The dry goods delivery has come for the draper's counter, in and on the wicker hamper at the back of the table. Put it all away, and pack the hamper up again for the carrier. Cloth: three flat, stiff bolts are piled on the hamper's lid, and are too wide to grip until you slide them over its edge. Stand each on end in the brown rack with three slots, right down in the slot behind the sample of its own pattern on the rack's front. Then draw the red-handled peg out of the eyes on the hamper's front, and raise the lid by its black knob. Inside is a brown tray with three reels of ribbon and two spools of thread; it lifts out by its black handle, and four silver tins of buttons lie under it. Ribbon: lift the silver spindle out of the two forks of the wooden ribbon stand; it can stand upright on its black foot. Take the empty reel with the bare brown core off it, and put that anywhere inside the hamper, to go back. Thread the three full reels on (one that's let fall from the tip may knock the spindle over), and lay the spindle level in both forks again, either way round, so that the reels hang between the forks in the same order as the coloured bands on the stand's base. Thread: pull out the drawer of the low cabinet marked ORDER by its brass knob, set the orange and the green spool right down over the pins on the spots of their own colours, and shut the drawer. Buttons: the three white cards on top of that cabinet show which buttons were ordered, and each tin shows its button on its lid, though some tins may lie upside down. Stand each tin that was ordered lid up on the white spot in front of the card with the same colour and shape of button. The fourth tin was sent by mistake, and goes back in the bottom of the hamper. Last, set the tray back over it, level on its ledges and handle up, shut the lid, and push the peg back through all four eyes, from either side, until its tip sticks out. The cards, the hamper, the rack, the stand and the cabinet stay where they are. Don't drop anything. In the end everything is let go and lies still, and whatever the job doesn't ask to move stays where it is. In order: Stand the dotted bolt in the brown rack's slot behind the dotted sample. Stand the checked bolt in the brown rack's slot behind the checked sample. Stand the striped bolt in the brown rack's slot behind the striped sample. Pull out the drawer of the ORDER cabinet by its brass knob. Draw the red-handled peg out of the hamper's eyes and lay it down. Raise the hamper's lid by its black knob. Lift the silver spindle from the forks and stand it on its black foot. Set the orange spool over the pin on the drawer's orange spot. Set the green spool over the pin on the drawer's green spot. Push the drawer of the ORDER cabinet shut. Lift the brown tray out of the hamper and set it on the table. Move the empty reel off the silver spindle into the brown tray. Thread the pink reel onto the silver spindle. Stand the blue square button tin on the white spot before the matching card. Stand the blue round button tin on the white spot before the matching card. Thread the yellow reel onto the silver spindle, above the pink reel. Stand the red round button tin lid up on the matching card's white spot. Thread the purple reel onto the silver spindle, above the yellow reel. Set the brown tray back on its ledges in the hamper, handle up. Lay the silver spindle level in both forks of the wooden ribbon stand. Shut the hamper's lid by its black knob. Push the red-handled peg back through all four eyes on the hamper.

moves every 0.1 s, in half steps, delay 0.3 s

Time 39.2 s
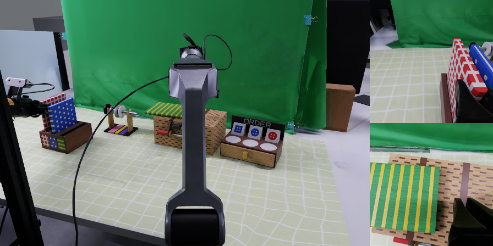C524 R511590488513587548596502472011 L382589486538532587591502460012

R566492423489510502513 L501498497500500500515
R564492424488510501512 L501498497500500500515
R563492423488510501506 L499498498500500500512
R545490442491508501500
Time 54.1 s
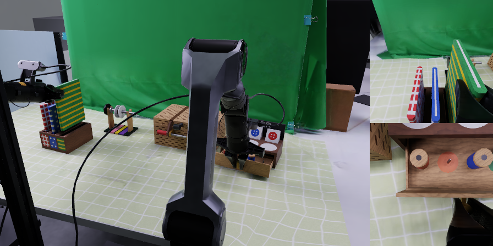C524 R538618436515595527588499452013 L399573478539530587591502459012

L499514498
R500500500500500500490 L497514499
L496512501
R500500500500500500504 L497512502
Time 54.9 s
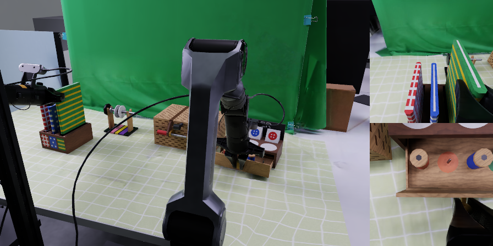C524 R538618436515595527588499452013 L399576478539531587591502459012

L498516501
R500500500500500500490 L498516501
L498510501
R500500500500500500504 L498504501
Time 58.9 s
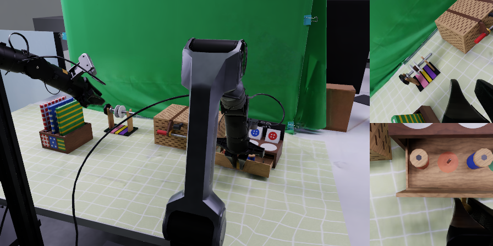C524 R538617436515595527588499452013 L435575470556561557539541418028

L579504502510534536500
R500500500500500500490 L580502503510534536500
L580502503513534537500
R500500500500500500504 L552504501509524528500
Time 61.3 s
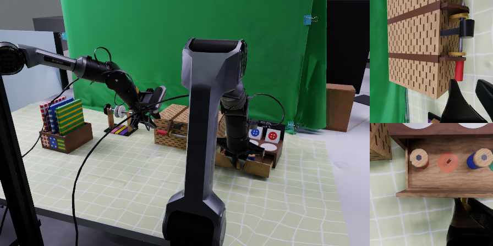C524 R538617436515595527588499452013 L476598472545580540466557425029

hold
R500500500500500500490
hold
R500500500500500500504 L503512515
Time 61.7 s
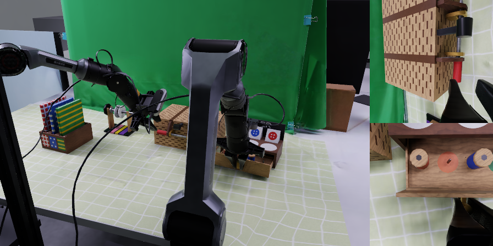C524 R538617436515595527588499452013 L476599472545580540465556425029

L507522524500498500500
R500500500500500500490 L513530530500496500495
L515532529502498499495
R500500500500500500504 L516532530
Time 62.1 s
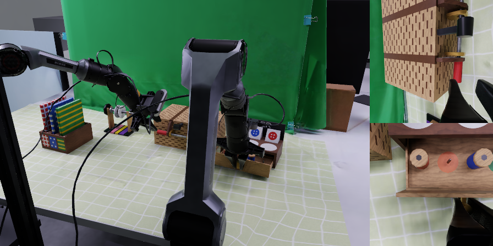C524 R538617436515595527588499452013 L476600472544580540465556425029

L516530530
R500500500500500500490 L511518524
L504506517
R500500500500500500504 L501496512
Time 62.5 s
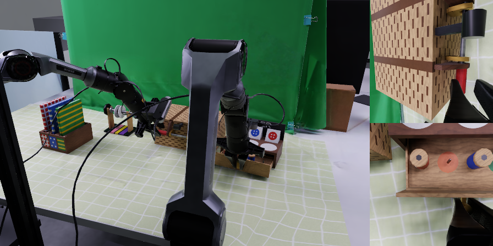C524 R538617436515595527588499452013 L479607475543581540465556425025

L501492512
R500500500500500500490 L500492510502498499475
L500492510502498499475
R500500500500500500504 L499498506500498500487
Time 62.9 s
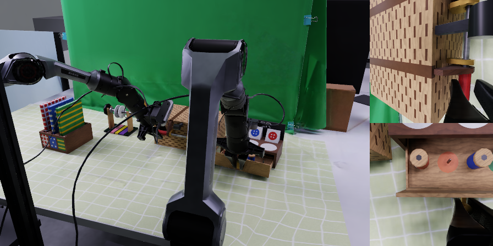C524 R538617436515595527588499452013 L480609476543581540465556425025

L498500504500498500487
R500500500500500500490 L498500501500500500487
R500500500500500500515
R500500500500500500516
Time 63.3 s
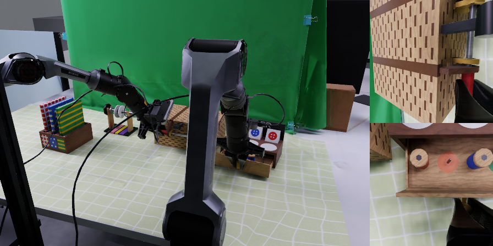C524 R538617436515595527588499452013 L480608477544580541466557425013

R500500500500500500512
hold
R502498503
R502498503
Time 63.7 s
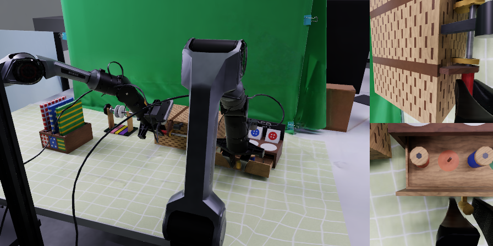C524 R537618436515595526588499453027 L480608477544580541466557425013

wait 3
R501468502 L485500503
R500438500499500503500 L470500506
R499428498 L466498507500502500490
R491418501501498502500 L462498509
R487416502502500499500 L462496512
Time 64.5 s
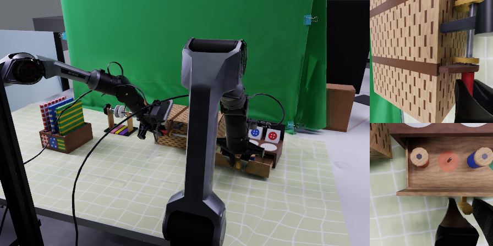C524 R537616436515595526588499453027 L479609478544580541465557425014

R482414502503500498500 L462496512
R466418511505498497500 L460496513
R454426517506498498500 L460496513
R449436521508498497500 L462496512
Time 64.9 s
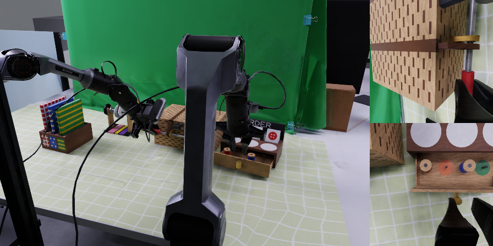C524 R537603437515595528588500453027 L474609480544580541465557426014

R438460526508498497505 L462496512
R431480530509498496505 L462494512
R426494537509498496500 L462494512
R425494542511498495500 L464494510
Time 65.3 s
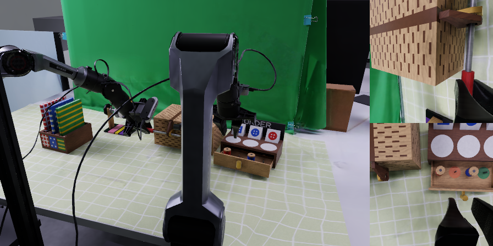C524 R529592441516593532589500455028 L467609483544580540465557425014

R424496545514498495500 L464494510
R424498548514500495500 L464494510
R422498546514500495500 L464494510502500499490
R422498546514498495500 L466492511
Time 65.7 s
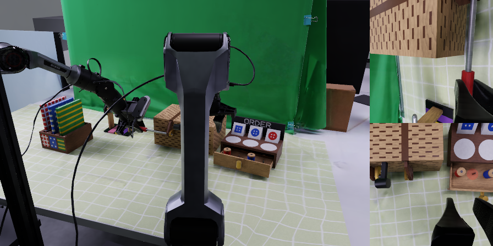C524 R517591446518591536590499457032 L461609486544581540465556425014

R424498545514498495500 L468488510
R424498545513498494500 L482486505
R421500544511498495500 L493486500
R426500541511500495500 L502488496
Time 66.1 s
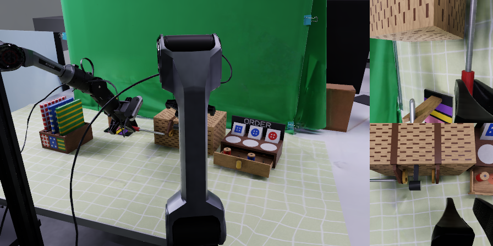C524 R504591453520588543591499458032 L454610489543581540464556425014

R454502524507500495500 L495488465501502497490
R482502510 L486488437499502498490
L481488416
R506500501 L491490438
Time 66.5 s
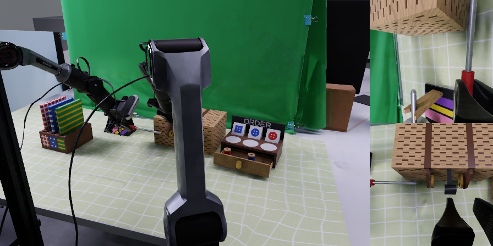C524 R491591460522584549592500460032 L451609490543581540465556425014

R504500499 L488496440495502503490
R504500499 L481502433487500506490
R504500499 L472508417482498510490
L477508435484500509490
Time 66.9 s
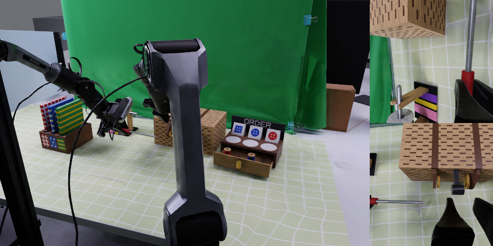C524 R489592461522584550592500460032 L448608479543581539465555424014

L478512433482498510490
R500498500 L475512425478496510490
L470514411474494511490
L466516405472496512490
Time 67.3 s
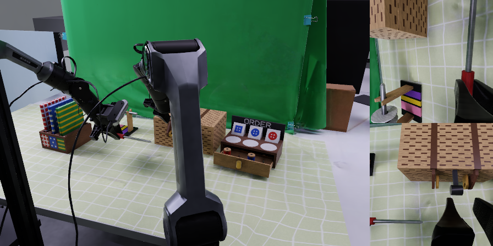C524 R490592461523584549591499459032 L444609470540585534464548420014

L466518405470496513490
L468516403470494513490
L468516403470494513490
L466516402470494513490
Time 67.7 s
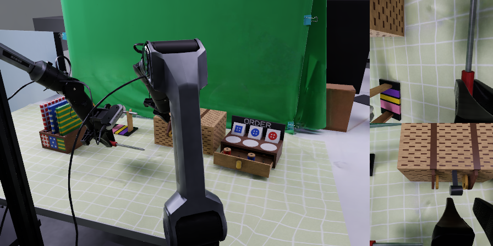C524 R490591461523584549591499459032 L440610458534591524463537415014

L466516405470494513490
L465514403470494513490
L465514407470494513490
L469512412472496512490
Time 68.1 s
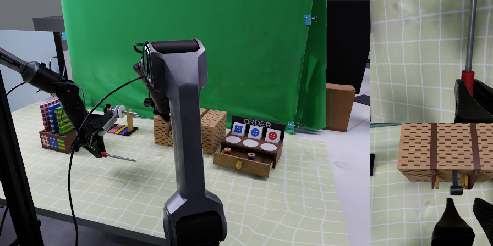C524 R490591461523584549591499459032 L435612444528595512464522409014

L474510430478496510490
L481518448484498509490
L486526461487500506490
L489528466491500504490
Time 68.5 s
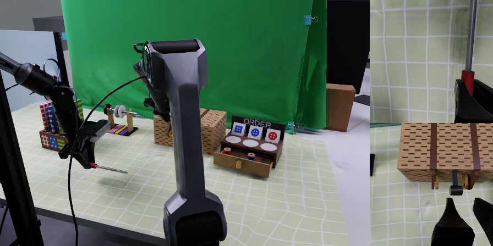C524 R490591461523584549591499459032 L430614431522598500466508406014

L492528471493500505490
L496524481495502503490
L497522488
L497524492
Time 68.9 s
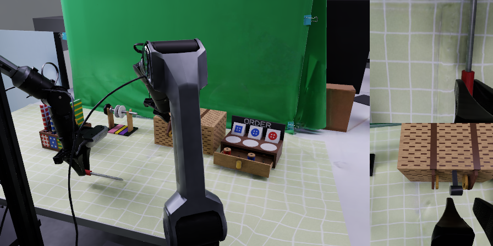C524 R490591461523584549591499459032 L428617426520598495467502406014

L497526495
L495526496498500504490
L495526496
L497520495
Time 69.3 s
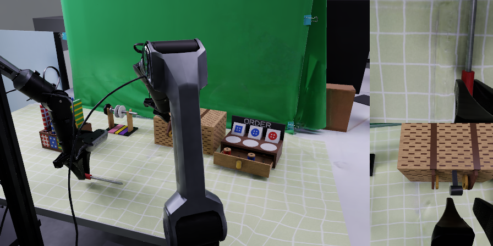C524 R490591461523584549591499459032 L428619426520598495467502406014

L495516493
L495510493
L494510492
L494510492
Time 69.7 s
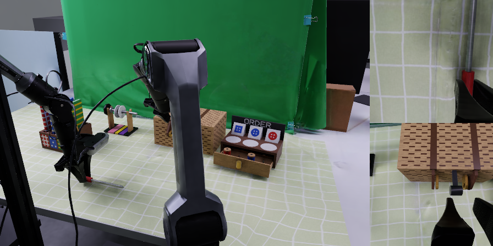C524 R490591461523584549591499459032 L428622426520598495467502406014

L494510492
L495508493
L498504497
hold
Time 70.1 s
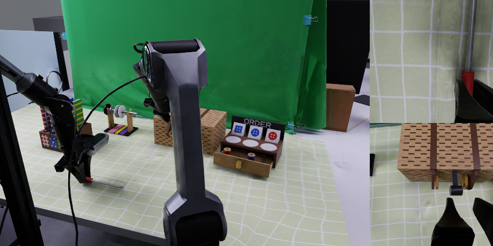C524 R490591461523584549591499459032 L428622426519598495467501406014

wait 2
R507516514501500502500
R516534530504500502500
R520546540
R521550544
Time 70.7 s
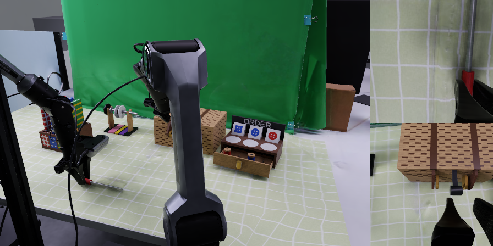C524 R490591461523584549591499459032 L428623425519598494467500406014

R514532531
R508514522
R503498512
R502494511
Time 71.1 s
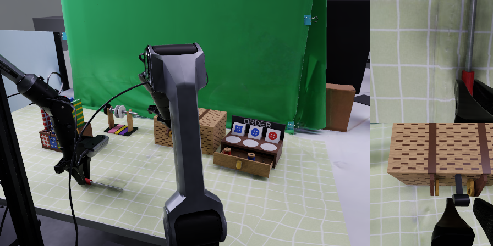C524 R492599465523584549591499459032 L428623425519598494467500406014

R504494509504500502482 L499500498500500500515
R503494508504500502482 L499500498500500500515
R503496508503500501490 L500500500500500500512
R505498504502500499494
